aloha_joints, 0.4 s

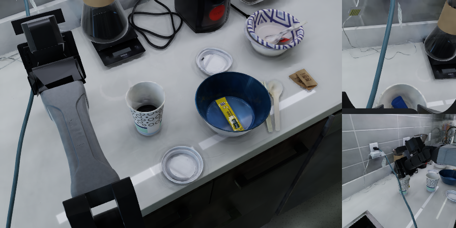R joints 43 136 139 -38 0 0, 460 422 139, 60 55 -58, 67 -74 0, 57. Camera -2 -5 813, 54 19 -82, 33 -94 0
[0.745, 2.366, 2.418, -0.670, 0.007, -0.001, 0.77]

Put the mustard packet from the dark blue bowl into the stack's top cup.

[0.743, 2.299, 2.396, -0.659, 0.004, 0.000, 0.77]
